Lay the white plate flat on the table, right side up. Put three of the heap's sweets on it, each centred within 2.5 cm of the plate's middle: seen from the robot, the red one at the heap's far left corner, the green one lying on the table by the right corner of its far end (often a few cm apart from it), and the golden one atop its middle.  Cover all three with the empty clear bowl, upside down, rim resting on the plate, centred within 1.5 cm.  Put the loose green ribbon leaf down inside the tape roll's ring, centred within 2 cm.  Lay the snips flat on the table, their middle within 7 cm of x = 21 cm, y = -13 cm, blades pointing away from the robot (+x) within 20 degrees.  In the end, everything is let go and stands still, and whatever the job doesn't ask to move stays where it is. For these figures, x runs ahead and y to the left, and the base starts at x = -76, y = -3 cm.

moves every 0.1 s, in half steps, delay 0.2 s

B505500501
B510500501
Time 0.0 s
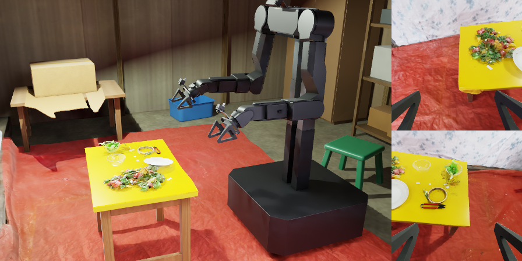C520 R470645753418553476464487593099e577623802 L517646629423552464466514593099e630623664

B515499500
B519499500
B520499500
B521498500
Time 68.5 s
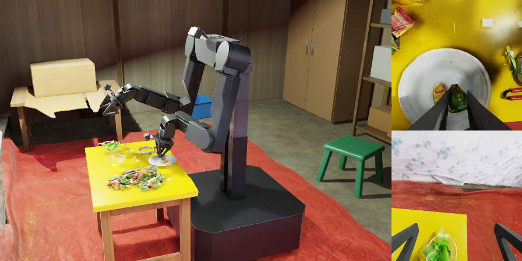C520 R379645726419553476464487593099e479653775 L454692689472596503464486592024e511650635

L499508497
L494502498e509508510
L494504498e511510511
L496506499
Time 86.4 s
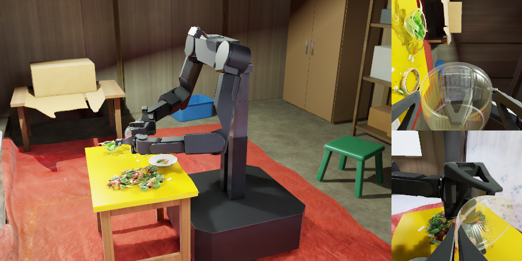C520 R436659682498497400400501502003e470642796 L426659684465503594499400503099e519647623

hold
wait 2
L500502500500500500495
L500502500500500500495
L500502500502500501492
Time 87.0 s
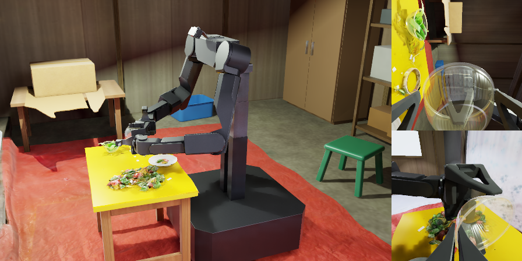C520 R436659682498497400400501502003e470642796 L426660683465504594498400503099e519647623

L500502500500500500492
L498504499500498500492
L500502500500500500492
L500502500500500500495
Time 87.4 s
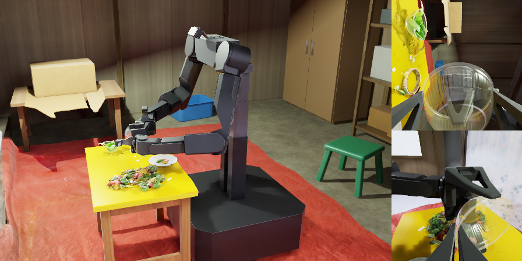C520 R436659682498497400400501502003e470642796 L426660683465503594498400503089e519647623

L500502500500500500495
L500502500500500500506
hold
hold
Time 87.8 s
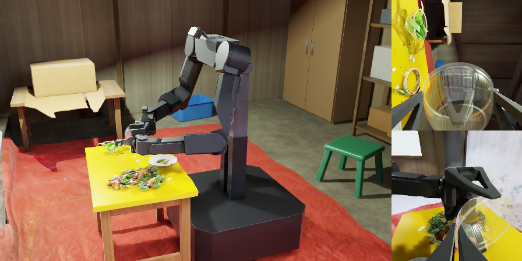C520 R436659682498497400400501502003e470642796 L426660683465503594498400503089e519647623

hold
R500502500499498502521
R500502500500498500521
R498504499502500501513
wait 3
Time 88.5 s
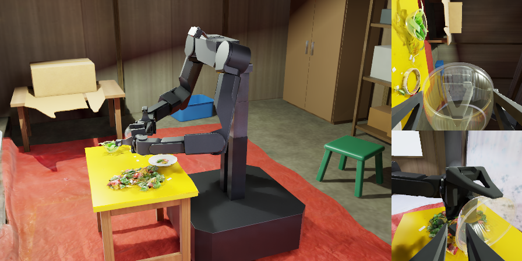C520 R437659682499497400400501501023e470642797 L426660683465503594498400503089e519647623

hold
R500502530
R499504559
R498508557
R494510551513504499500 L508504490487504500500
R495500543519506494500 L516506480473508498500
R493498548529506496500 L527502485465512502500
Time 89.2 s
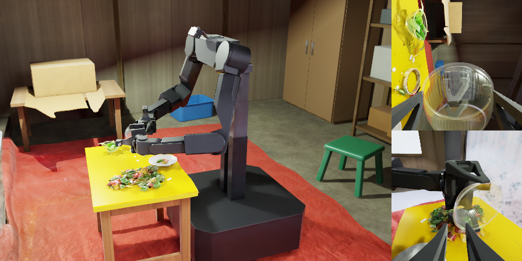C520 R436661690498500400400502502023e470639803 L426660683465505594497400504089e519647623

R487504553536508496500 L532498488462514505500
R486496544533508497500 L538502506464516504500
R492496540532508495500 L540502513466516504500
R492498540534508494500 L540504513464516504500
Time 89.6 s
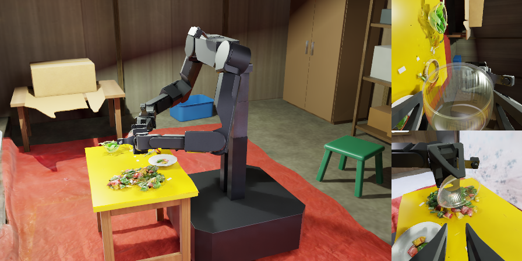C520 R433664698493523403401506509023e471634810 L431664682472528592495404528089e520644617

R491498541534508496500 L543504512464516504500
R490496539533508497500 L542502514466516504500
R487498540534508496500 L542504514466516504500
R488494538532506495500 L542504514466516504500
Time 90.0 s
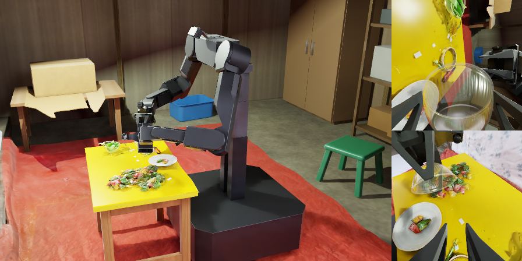C520 R430666706488549414402508519023e470629815 L438668684481551584498414551089e519640612

R483496539534506496500 L542504514465516502500
R480492535533508497500 L544506514465516502500e486492493
R481492533533508497500 L544504514467516503500e482494496
R488494532534506496500 L544504519470516501500
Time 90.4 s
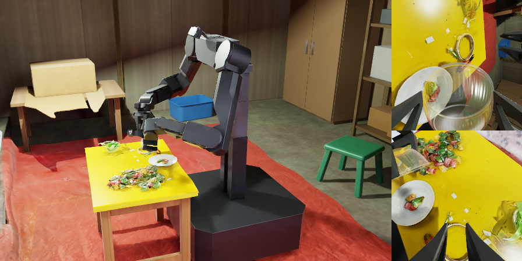C520 R428669715487572431404509528023e469625817 L445672685488572569502431572089e516638610

R484494532534506496500 L542504520469518503500
R483494534534506496500 L538508518469518503500
R483498534534506496500 L536512518468518501500
R484498532531506497500 L528516521468516499500
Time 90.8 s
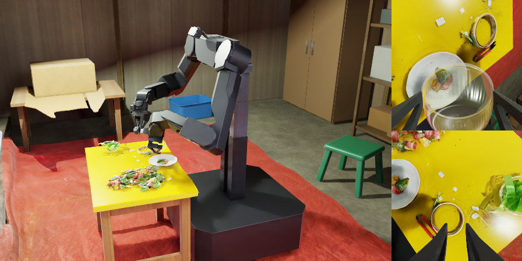C520 R425671723488588454407506536023e464624816 L453676686494587549508452587089e511636610

R482498530531506497500 L522518521470518501500e429474514
R487498517517504500500 L516526514470518501500e423468516
R493496497 L507532503466516500500
Re479480505 L504540501465514497500
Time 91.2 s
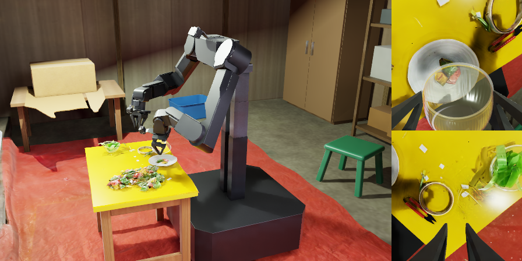C520 R423671731490597476409501542023e460622815 L458681688498596527516474595089e500633613

Re476474506 L504550500463514497500
R497496507 L500532496477508498500e442472525
R493494508 L500528496490502498500e462476511
L492524486492502504500
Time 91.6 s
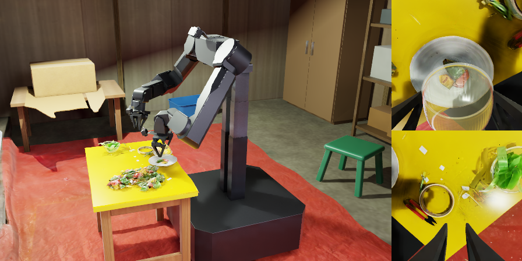C520 R423672730490597477409501542023e457620814 L459688689501600505525495597089e488629619

Re483480504 L500530494
Re481476506 L505530498
L509524499497500497500e486494508
L507516498e481488506
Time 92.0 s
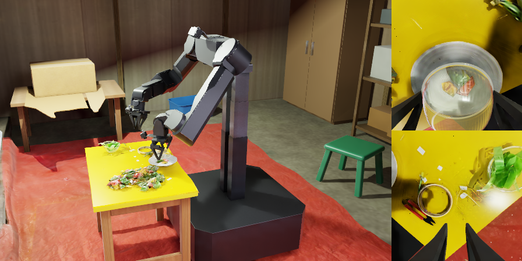C520 R422671731489597477409500542023e456619815 L457691688499600501526499596089e483626621

R503504497 L497506497
R503504497 L493502495
Re485484501 L500506496
Re482482502 L501506498
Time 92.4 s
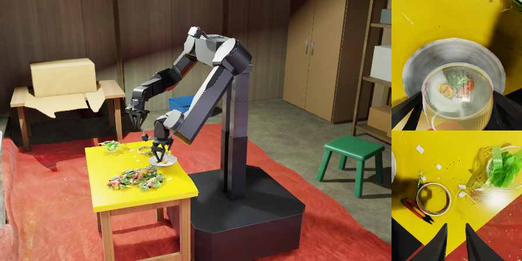C520 R422671731489597477409500542023e455617816 L459694688501600501527499596089e482625622

R496500505 L501506498
L503512499e490494503
R503504499 L503516499e492496504
R503504499 L495516496
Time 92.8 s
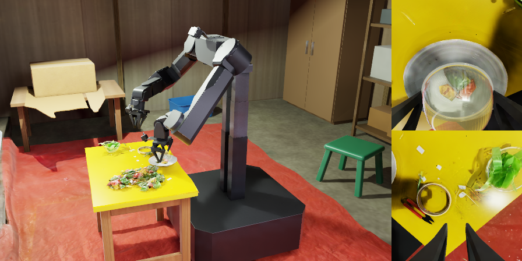C520 R422671731489597477409499542023e453615816 L459694688501600501526499597089e482625622

R502504501e487488500 L495512496
Re489488500 L500508500
R496498505
R496500499
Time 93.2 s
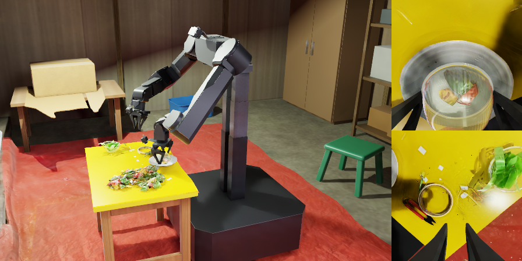C520 R422671730489597476409500542023e452614816 L458696687501600500526500597089e481625622

hold
hold
L500502500500500500514
L500502500500500500512
L500502500500500500509
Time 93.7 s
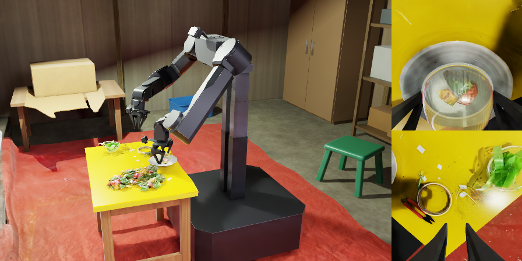C520 R422671731489597477409500542023e452613816 L458696688501600500526500597090e481625622

hold
hold
hold
L500478500
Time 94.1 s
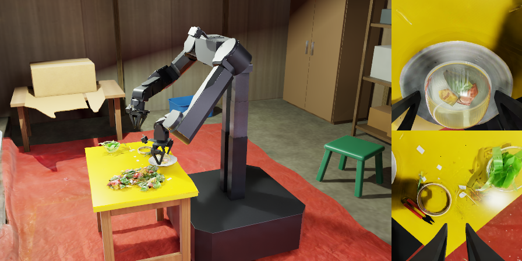C520 R422671731489597477409500542023e452613816 L458696688501600500526500597099e481624622

L500456500
L498430506507504509500
L495414507514506520500
L504434506514504514500
Re491490501 L509448476510500512500
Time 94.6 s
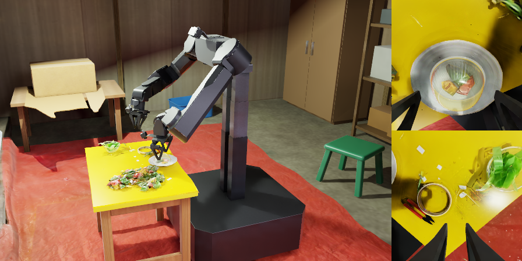C520 R422671731489597477409500542023e451613816 L458689688498600501526499597099e479622621

Re489488500 L509448452508496518500e527474438
R498500506 L509456454507496515500
R505502491506504496500 L514468450504498508500
R513506471512508492500 L519478443504496508500
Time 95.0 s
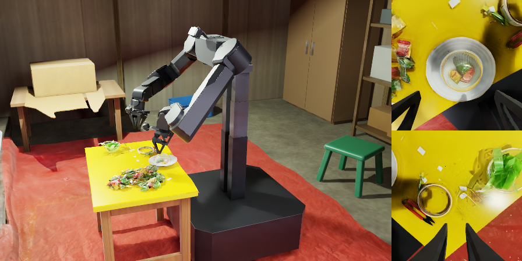C520 R422671730489597477409500542023e450612815 L459680683488599506524497597099e483618612

R518504447509508493500 L519478430503494510500
R520504435510508491500 L518480423501492509500
R522506442512508490500e452516429 L521480431501494509500
R516506440512508492500e445504429 L522482436503494510500
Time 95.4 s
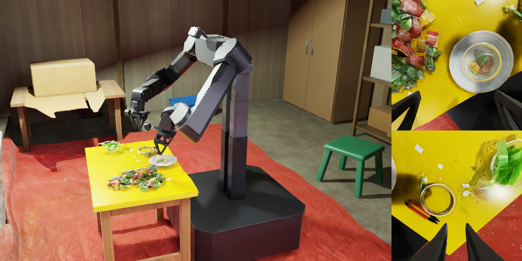C520 R424671727493599487413500549023e447616809 L461676671482598506521498598099e491614602

R515508448516508491500 L522482434504494508500
R518514447517512489500 L524482430502492507500
R521514444515510488500e434474414 L521480431502492507500e583476450
R508512454516508491500 L524482434502492507500e585476455
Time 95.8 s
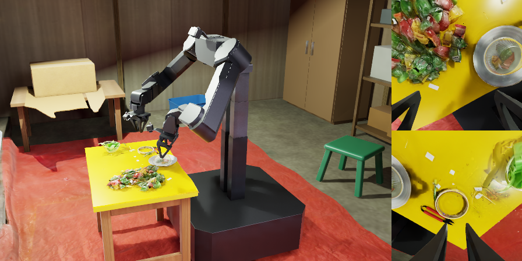C520 R428672717500600497417501556023e439618796 L464674657475597505517500599099e503610591

R501516464519510494500 L521482431503492510500
R513526466519512490500e456472418 L519480432501494509500
R510542478512504496500 L518482440500492506500
R496544488 L516484463502494505500
